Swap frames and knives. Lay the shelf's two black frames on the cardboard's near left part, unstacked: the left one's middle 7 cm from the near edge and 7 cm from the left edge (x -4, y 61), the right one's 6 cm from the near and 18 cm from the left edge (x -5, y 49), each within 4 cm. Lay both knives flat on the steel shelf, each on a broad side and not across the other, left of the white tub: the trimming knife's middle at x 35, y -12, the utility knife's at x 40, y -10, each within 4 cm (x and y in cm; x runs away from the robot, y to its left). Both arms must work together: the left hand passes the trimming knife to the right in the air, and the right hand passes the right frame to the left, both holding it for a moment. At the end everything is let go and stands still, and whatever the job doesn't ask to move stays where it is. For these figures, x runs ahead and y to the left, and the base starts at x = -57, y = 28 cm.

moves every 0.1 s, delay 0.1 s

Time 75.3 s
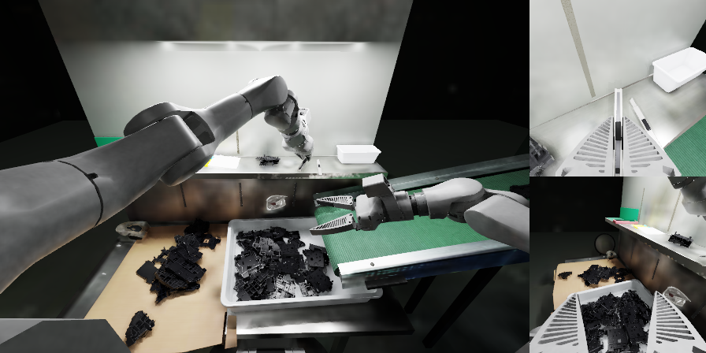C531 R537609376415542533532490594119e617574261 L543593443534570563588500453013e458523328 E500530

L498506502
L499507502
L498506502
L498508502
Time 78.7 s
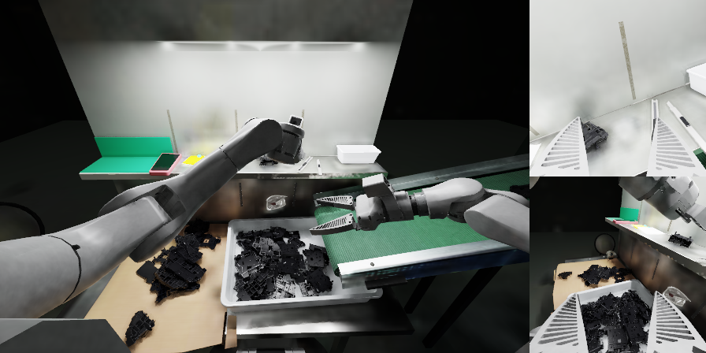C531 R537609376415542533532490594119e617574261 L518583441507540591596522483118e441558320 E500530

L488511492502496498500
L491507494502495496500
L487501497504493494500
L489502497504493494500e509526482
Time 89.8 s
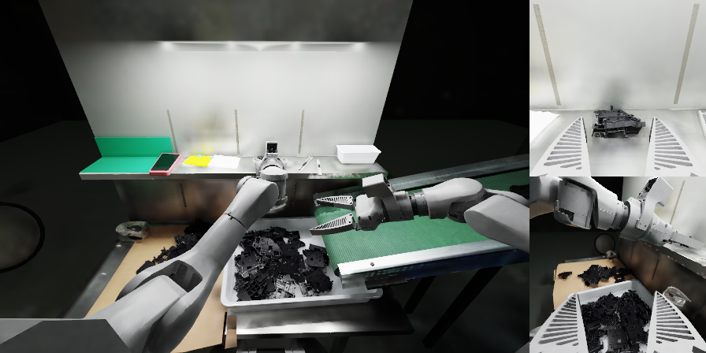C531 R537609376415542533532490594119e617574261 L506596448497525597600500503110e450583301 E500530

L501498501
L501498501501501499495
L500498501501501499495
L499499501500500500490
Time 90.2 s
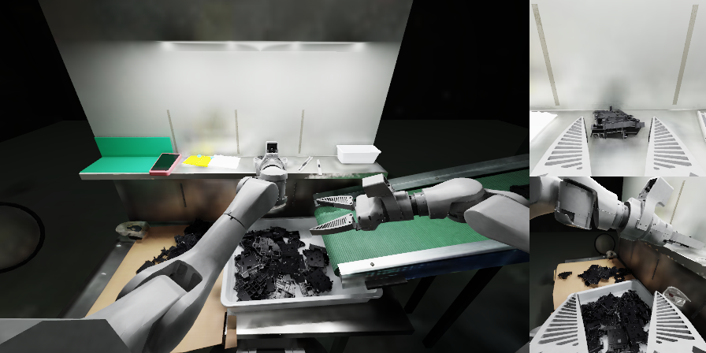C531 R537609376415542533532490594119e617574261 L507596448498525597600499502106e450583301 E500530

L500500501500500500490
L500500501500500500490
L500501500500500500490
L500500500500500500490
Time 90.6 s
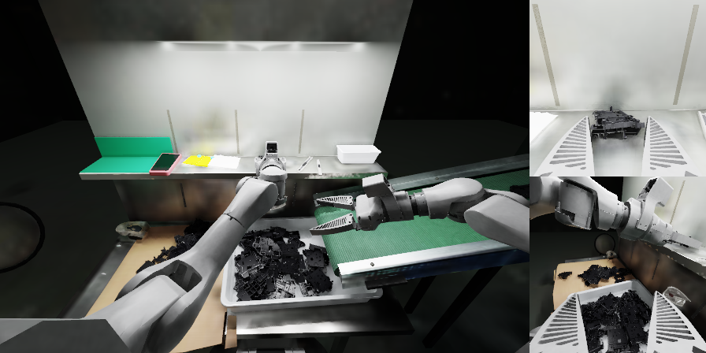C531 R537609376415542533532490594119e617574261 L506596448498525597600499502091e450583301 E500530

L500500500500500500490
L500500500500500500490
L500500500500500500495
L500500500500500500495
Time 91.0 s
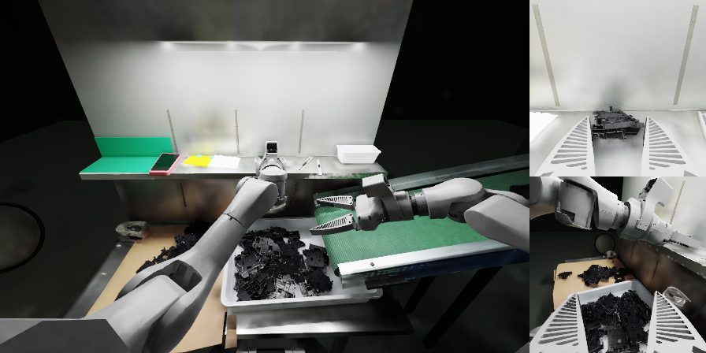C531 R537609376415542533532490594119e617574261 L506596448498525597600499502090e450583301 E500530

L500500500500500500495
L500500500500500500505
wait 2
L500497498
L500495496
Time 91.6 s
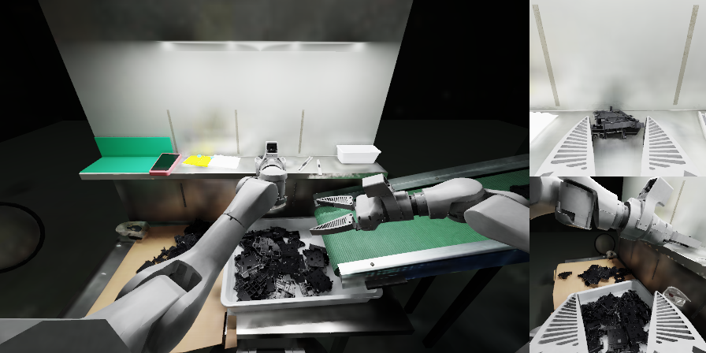C531 R537609376415542533532490594119e617574261 L507595448498524597600499502087e450583301 E500530

L500489494500500500505
L499485493499500500505
L499481492
L500500500500500500505
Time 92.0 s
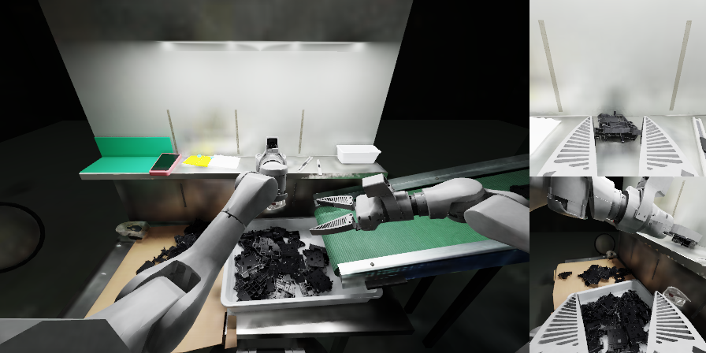C531 R537609376415542533532490594119e617574261 L506589446498525597600499502079e450583300 E500530

L500500500
L499498498500500500505
L499497499
L498502500499500501505
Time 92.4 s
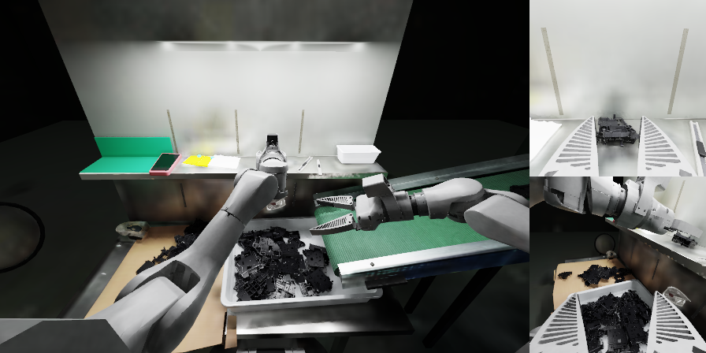C531 R537609376415542533532490594119e617574261 L507588446498524597600499502073e450583300 E500530

L498502500
L499501500500500500505
hold
L499500500500500500505
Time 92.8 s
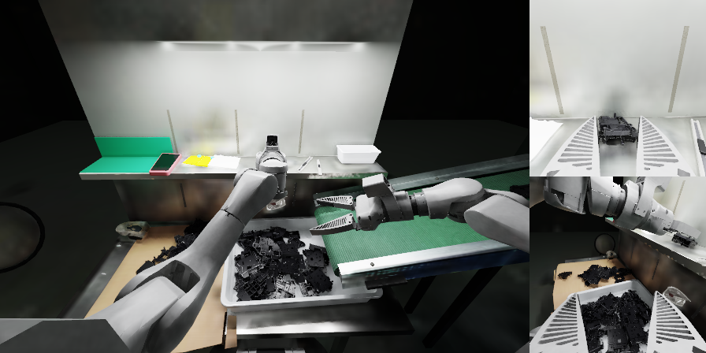C531 R537609376415542533532490594119e617574261 L507589446498524597600500502067e449583300 E500530

hold
L500501500500500500505
hold
L500501500499500500505
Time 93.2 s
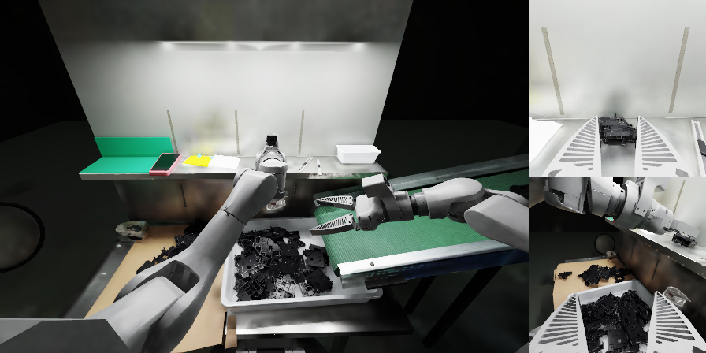C531 R537609376415542533532490594119e617574261 L507589446498524597600499502060e449583300 E500530

hold
L500500500500500500505
hold
L501499500500500500505
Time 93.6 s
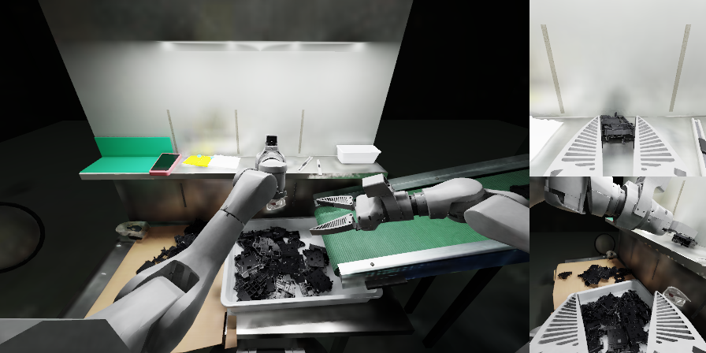C531 R537609376415542533532490594119e617574261 L506589446498525597600500502054e449583300 E500530

hold
L500499500500500500505
hold
L500500500500500500505
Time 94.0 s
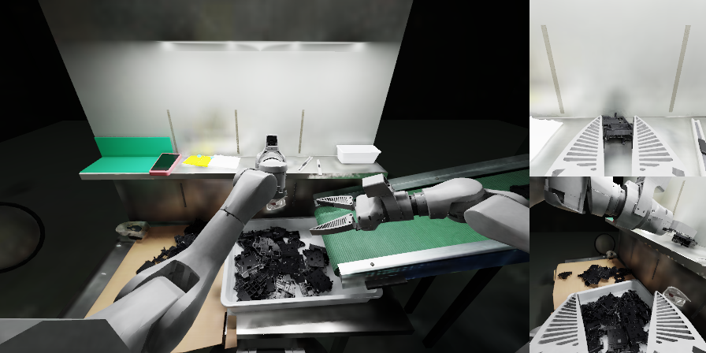C531 R537609376415542533532490594119e617574261 L506589446498525597600499502048e449583300 E500530

hold
L500500500500500500505
hold
L500500500500500500505
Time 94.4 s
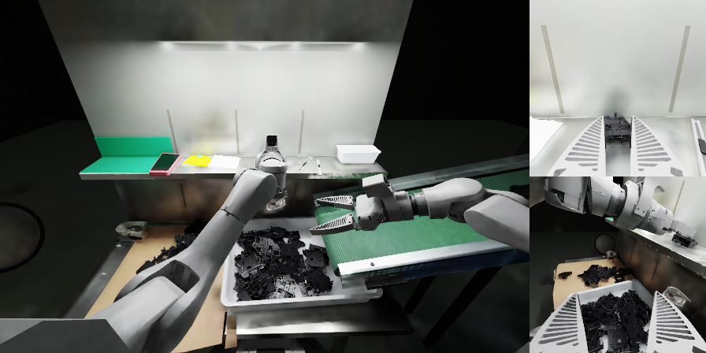C531 R537609376415542533532490594119e617574261 L506589446498525597600499502041e449583300 E500530

hold
L500500500500500500505
hold
L500500500500500500505
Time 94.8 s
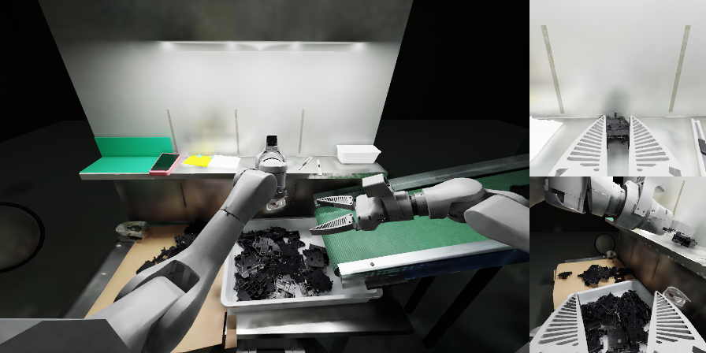C531 R537609376415542533532490594119e617574261 L506589446498525597600499502035e449583300 E500530

hold
L500500500500500500505
hold
L500500500500500500505
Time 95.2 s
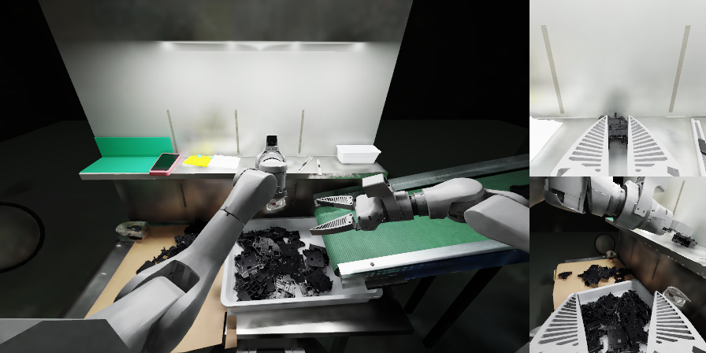C531 R537609376415542533532490594119e617574261 L506589446498525597600499502029e449583300 E500530

hold
L500500500500500500505
hold
L500500500500500500505
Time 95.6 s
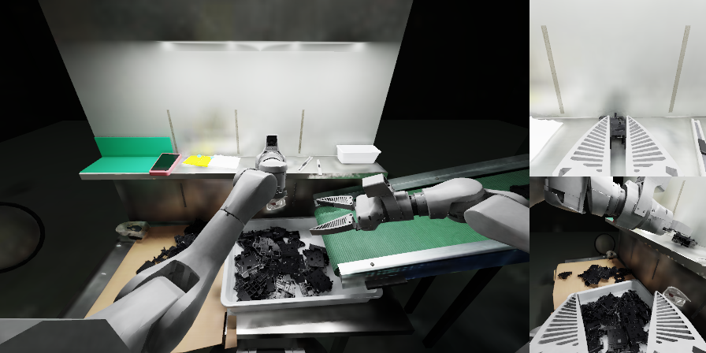C531 R537609376415542533532490594119e617574261 L506589446498525597600499502022e449583300 E500530

hold
L500500500500500500505
hold
L500500500500500500505
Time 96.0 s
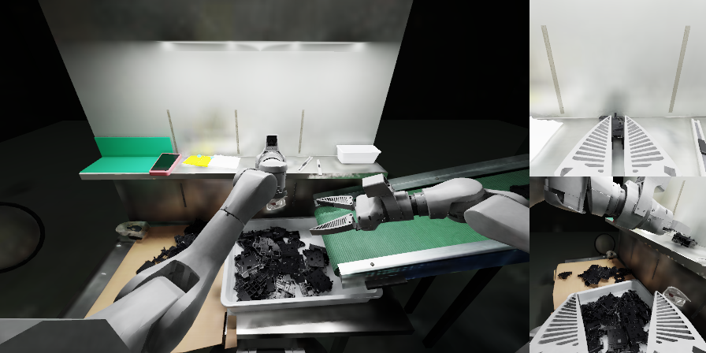C531 R537609376415542533532490594119e617574261 L506589446498525597600499502016e449583300 E500530

hold
L500500500500500500505
hold
L500500500500500500505
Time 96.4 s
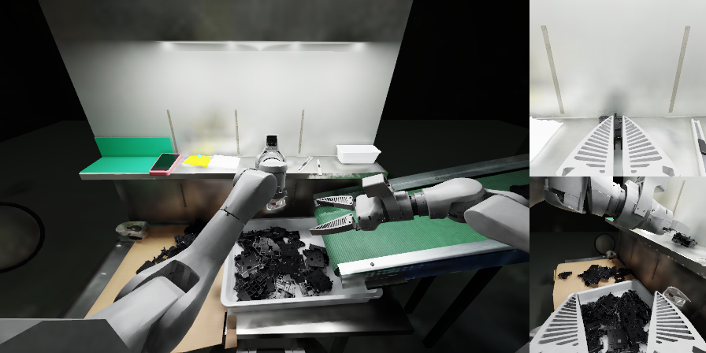C531 R537609376415542533532490594119e617574261 L506589446498525597600499502010e449583300 E500530

hold
L500500500500500500505
hold
L500501500500500500505
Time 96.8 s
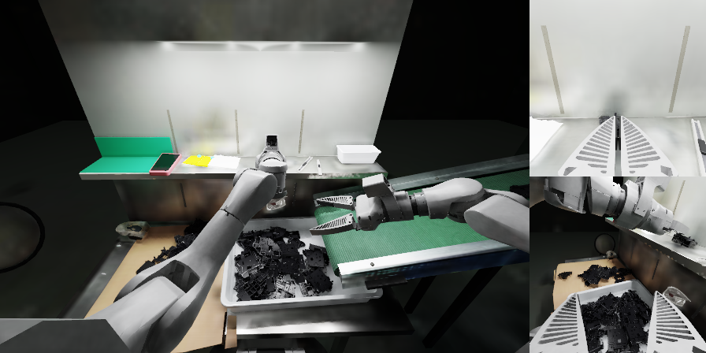C531 R537609376415542533532490594119e617574261 L506589446498525597600499502003e449583300 E500530

hold
L500500500500500500505
hold
L500500500500500500505
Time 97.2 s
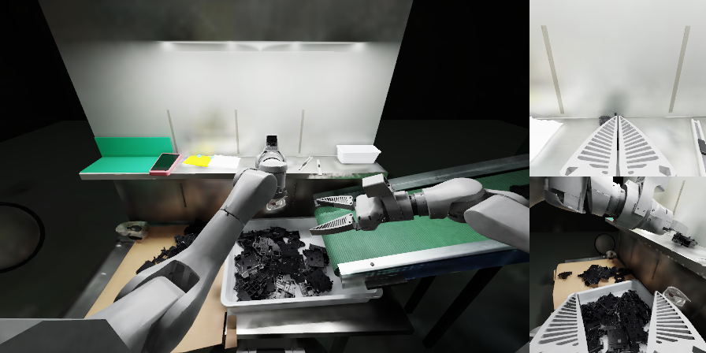C531 R537609376415542533532490594119e617574261 L506589446498525597600499502000e449584300 E500530

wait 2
L500498497500500500540
L500496494500500500540
L500496490501502500540
L500497488501503500540
L499500489500503500540
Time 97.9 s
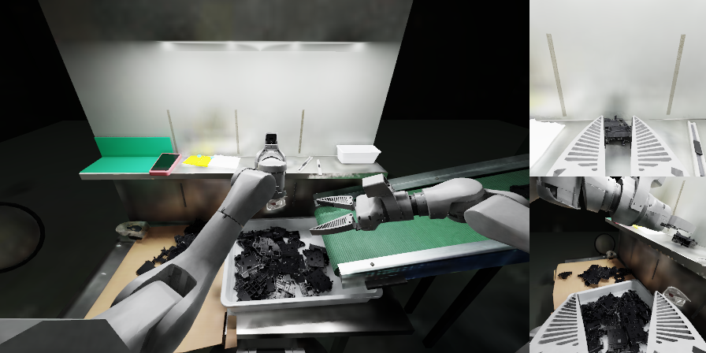C531 R537609376415542533532490594119e617574261 L506586442500523597600499500061e448585299 E500530

L500501493500502500540
L500501495501502500540
L500501494501503500528
L500500493501503500512
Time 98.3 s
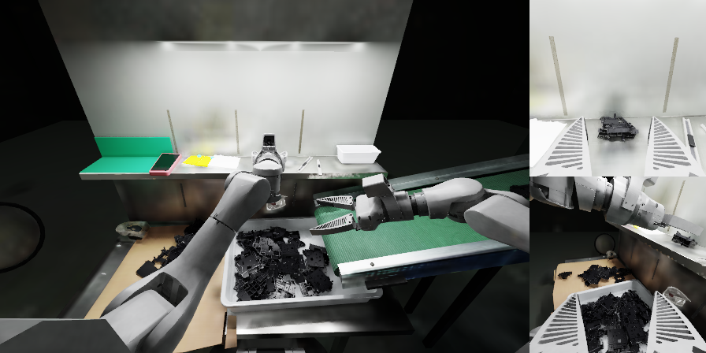C531 R537609376415542533532490594119e617574261 L506585440503522597600499497115e445587296 E500530

L499500493501503500500
L500500493501503501500
L499501496
L500503498
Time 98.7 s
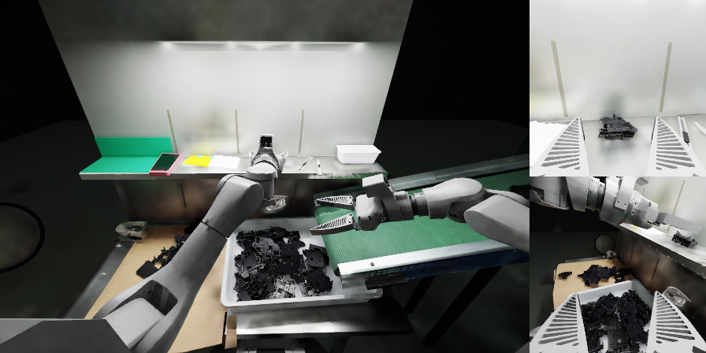C531 R537609376415542533532490594119e617574261 L505584438506520598600500494117e442588294 E500530

L501503499
L502502499
L502501499
L502501499
L501502500
L501501500
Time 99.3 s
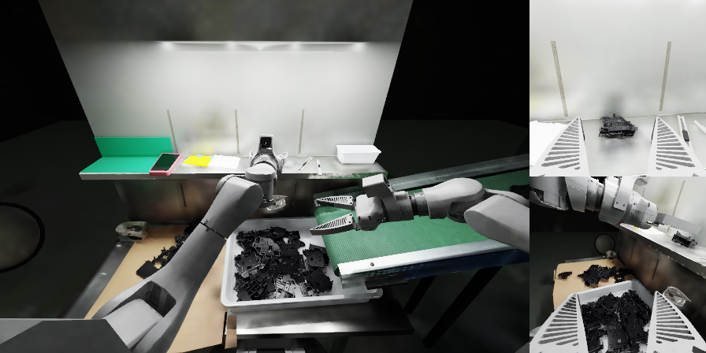C531 R537609376415542533532490594119e617574261 L506585437506520598600500494117e441588294 E500530

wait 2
L500502502498500500495
L500503504496500500495
L499502507494499500492
L500503509492499500492
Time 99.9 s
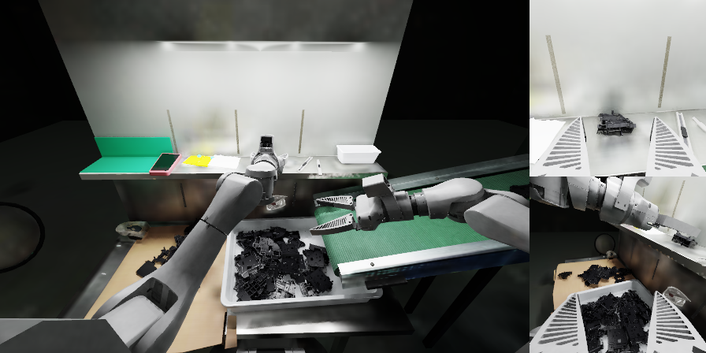C531 R537609376415542533532490594119e617574261 L506587438506526596600500494110e443586297 E500530

L501502510492500500494
L500501511492499500500
L500502511492499501500
L502501510492500501500
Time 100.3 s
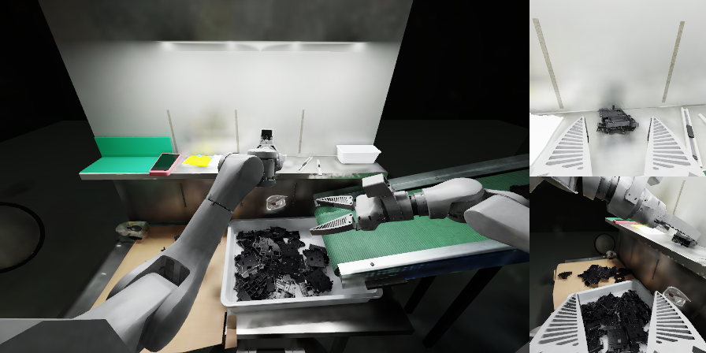C531 R537609376415542533532490594119e617574261 L506590442506538592600500494105e447581303 E500530

L501503510492499500500
L501504511494499500500
L502502507496500500500
L500502505
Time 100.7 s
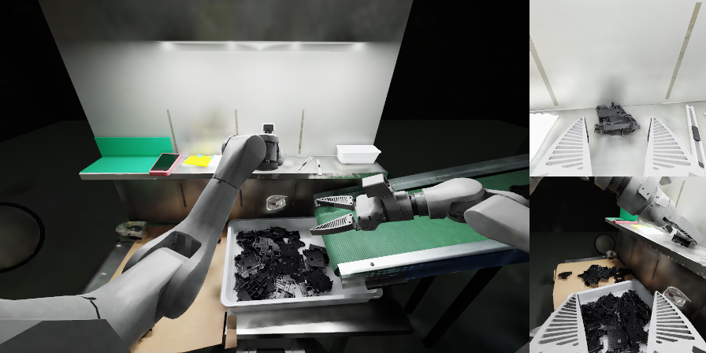C531 R537609376415542533532490594119e617574261 L507592445505546588600500495105e450576308 E500530

L500504505
L500505505
L500503504
L498503504e494496503
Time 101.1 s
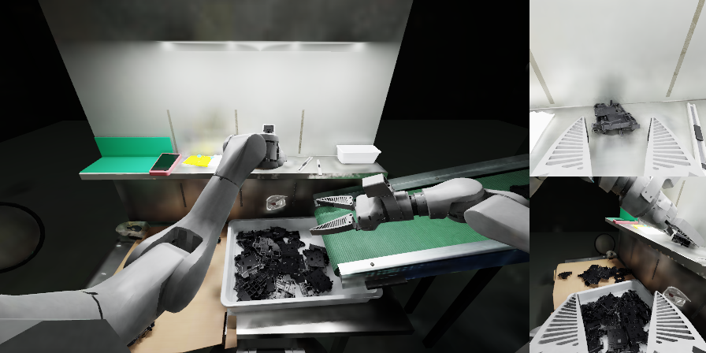C531 R537609376415542533532490594119e617574261 L508595446505547588600499494105e450575309 E500530

L498503505e493496504
L494503506
L497501504
L499499502
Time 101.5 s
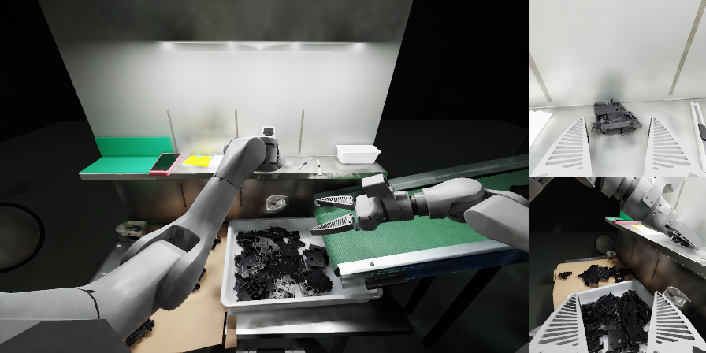C531 R537609376415542533532490594119e617574261 L507597447505547588600500494105e449574310 E500530

L499498502501500500495
L499498502501500500495
L499498502500499500492
L499498501500499500492
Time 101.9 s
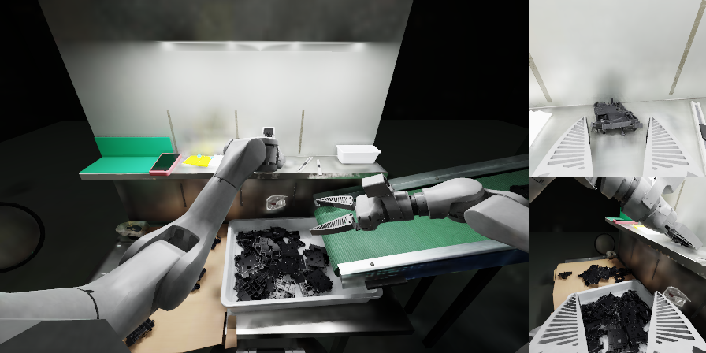C531 R537609376415542533532490594119e617574261 L507597448505547588600500494097e449574310 E500530

L499498501500500500492
L498499501500500500492
L499499501500500500492
L500499500500500500492
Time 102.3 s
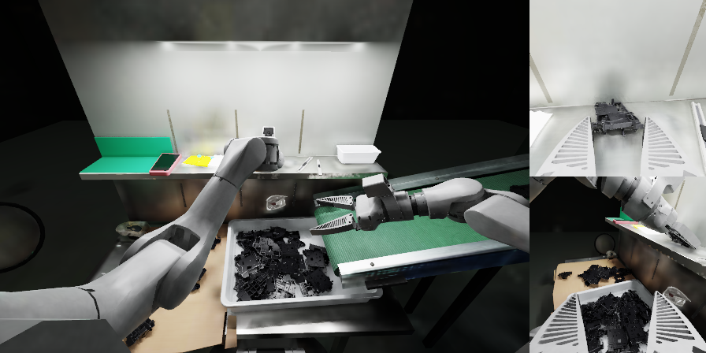C531 R537609376415542533532490594119e617574261 L507596448505547588600500495087e449574310 E500530

L500499500500500500492
L500499500500500500495
L500499500500500500506
hold
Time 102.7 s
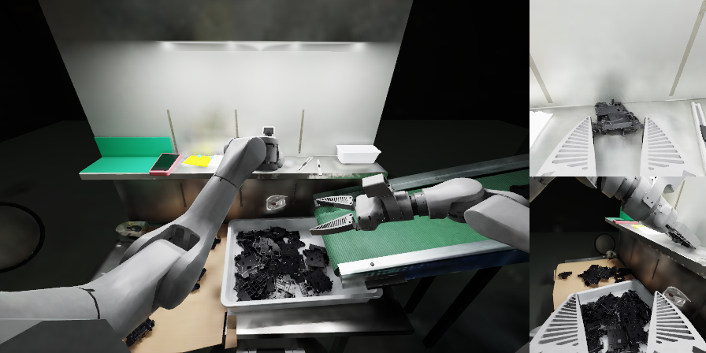C531 R537609376415542533532490594119e617574261 L507596448505547588600500495086e449574310 E500530

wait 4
L500499499
L500498498
L500499497
L501501498500500500506
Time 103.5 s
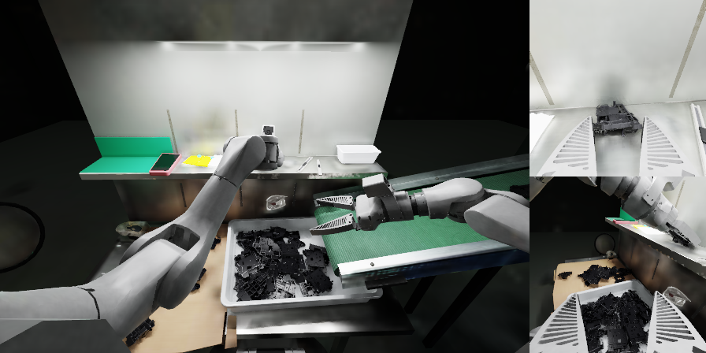C531 R537609376415542533532490594119e617574261 L507594448505546588600500495082e449574310 E500530

L501503498
L501503498
L501503499499500500506
L500503499
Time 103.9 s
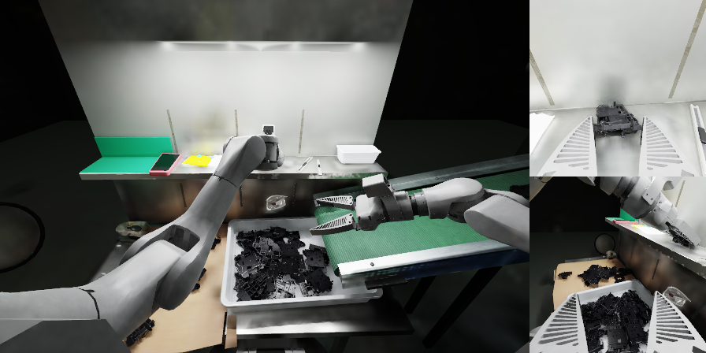C531 R537609376415542533532490594119e617574261 L507594447505546588600500495081e449574310 E500530

L500503499
L500503499
L500502499
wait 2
L500502499500502500500
L500502498500504501500
L499502497500507501500
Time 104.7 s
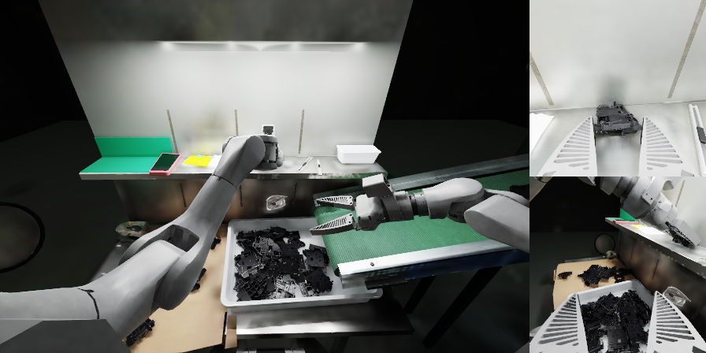C531 R537609376415542533532490594119e617574261 L507594447507546588600500493080e447574310 E500530

L499502496501509502500
L498503496501510502500
L497503496501511502500
L497502497501510503500
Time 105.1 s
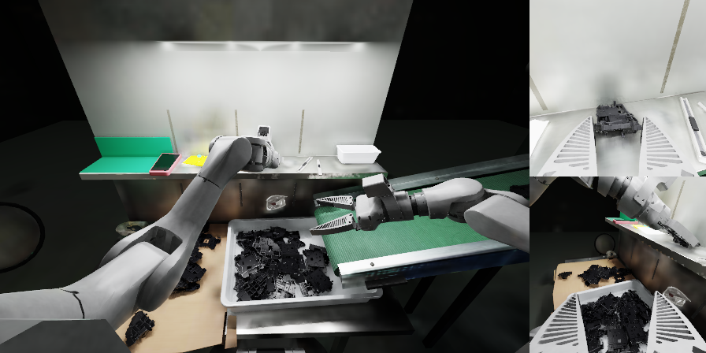C531 R537609376415542533532490594119e617574261 L508595446519545587598501478080e439574309 E500530

L496502497501509503500
L497502498500507502500
L497502498500505501500
L498501499500503501528
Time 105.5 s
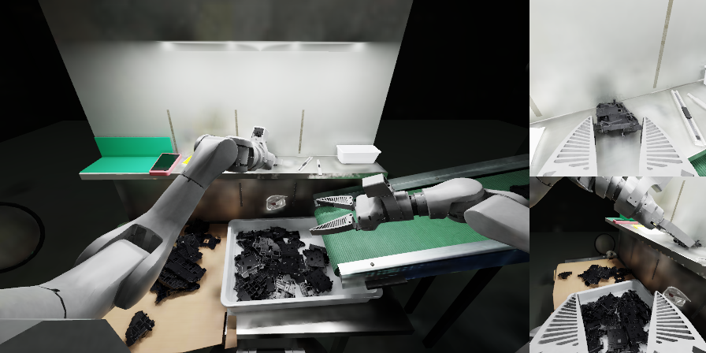C531 R537609376415542533532490594119e617574261 L507595445527545585595503469080e432572309 E500530

L498501500500501501528
L500499500501501500516
hold
L501498501
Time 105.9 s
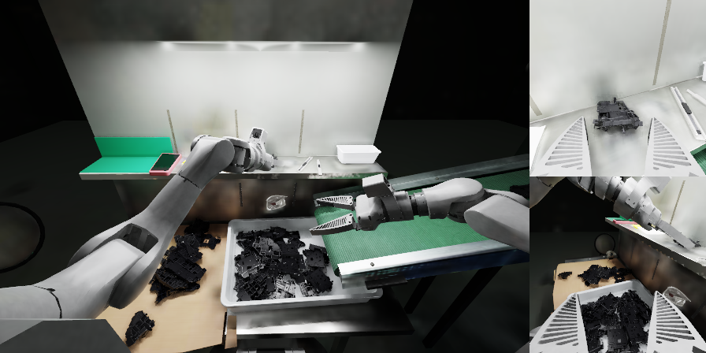C531 R537609376415542533532490594119e617574261 L506596444527546585595504468106e430572309 E500530

L501498501
L500498500
L500498499501498501500
L500497498502496501500
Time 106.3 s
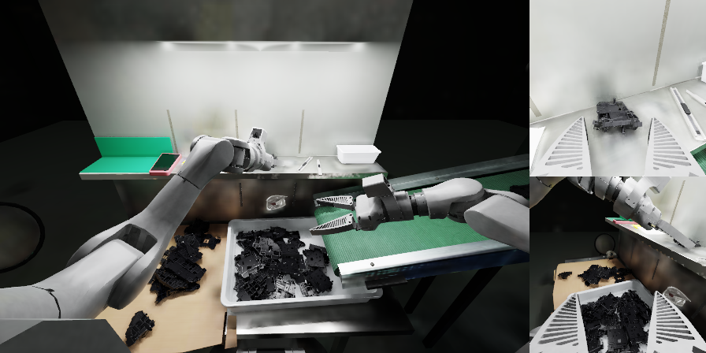C531 R537609376415542533532490594119e617574261 L506595445526545586595505469106e431573309 E500530

L502496495503493502500
L503496494504490502500
L506496492505490502500
L506496493505490502500
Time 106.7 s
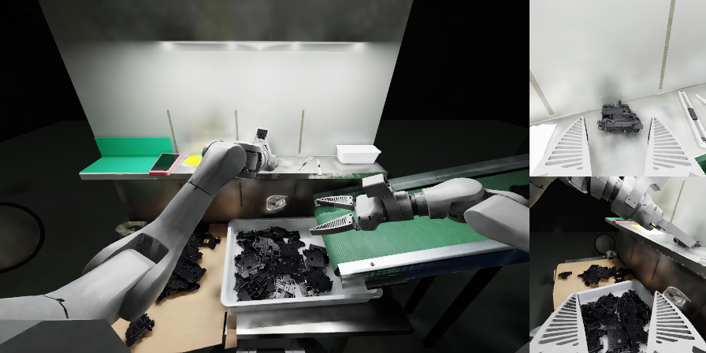C531 R537609376415542533532490594119e617574261 L506593443513540591598510482106e438576307 E500530

L505496496505489502500
L505496497506488502500
L504498498506488502500
L504498498505488502500
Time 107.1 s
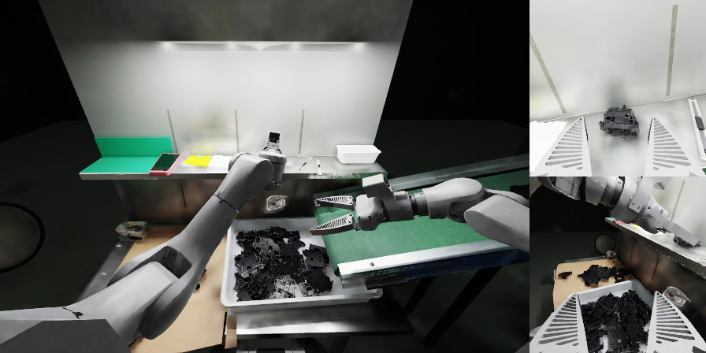C531 R537609376415542533532490594119e617574261 L506591442495532595599515500106e449579305 E500530

L504498498505488503500
L505497498506488503500
L504497499504493501500e523498497
L504499500e511501497
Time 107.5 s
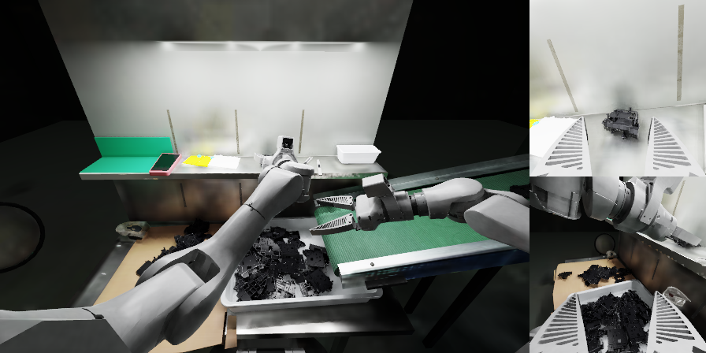C531 R537609376415542533532490594119e617574261 L507589442479524595597518516106e458579304 E500530

L502502500
hold
hold
hold
